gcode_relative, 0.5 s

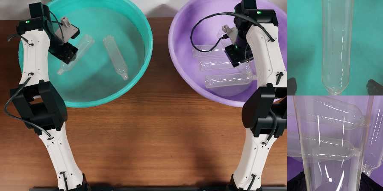R 452 -301 142, 5 -24 -97, 32 -91 24, 49. L 521 346 106, 28 -4 -96, -55 -83 -13, 77. Camera 19 34 900, 37 1 -93, -1 -100 -2

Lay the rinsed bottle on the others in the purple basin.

T1 G91 G1 X0.8 Y-6.8 Z-40.7 A-0.1 B0.1 C0.1 S6.6
T2 G91 G1 X6.2 Y-0.2 Z-40.4 A0.0 B0.0 C0.0 S77.9
